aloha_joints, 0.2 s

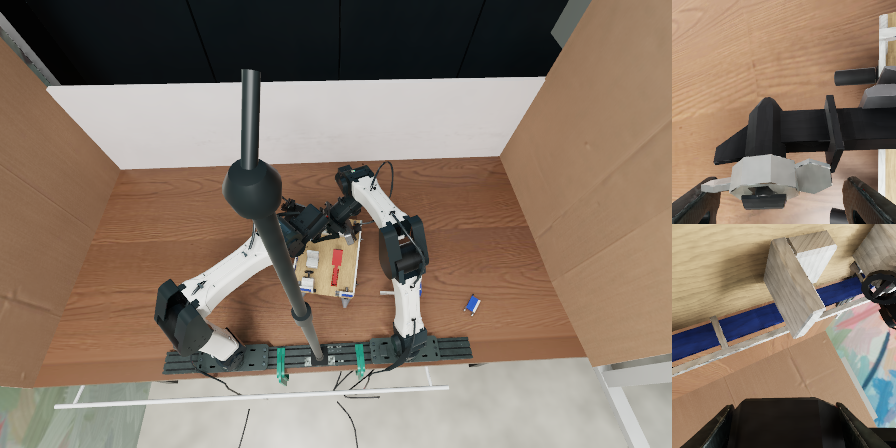R joints 19 118 103 -81 -53 113, 311 -1 189, -33 73 -60, -90 -6 43, 49. L joints -46 88 80 -67 -39 -26, 294 95 230, 60 28 -75, -12 -90 -43, 62. Camera -149 -35 1010, 51 -3 -86, -5 -100 0
[-0.807, 1.527, 1.397, -1.170, -0.672, -0.448, 0.65, 0.336, 2.057, 1.789, -1.422, -0.925, 1.977, 0.51]

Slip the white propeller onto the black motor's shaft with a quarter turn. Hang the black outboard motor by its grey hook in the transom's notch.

[-0.900, 1.459, 1.426, -1.285, -0.713, -0.564, 0.64, 0.337, 2.055, 1.779, -1.419, -0.892, 1.985, 0.05]
